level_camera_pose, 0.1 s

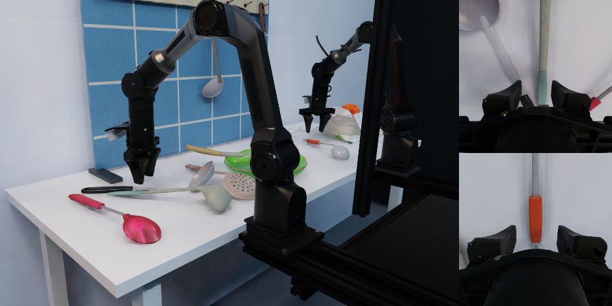R 330 292 1405, -4 99 9, -95 -1 -31, 51. L -206 299 865, -2 100 5, -26 5 -97, 46. Camera 358, 0 27 96, 100 -1 0
R583573601496599509405499469051 L449575466498600505474505403046

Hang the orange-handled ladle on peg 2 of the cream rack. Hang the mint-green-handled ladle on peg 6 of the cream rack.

L444572465494600503474501403046
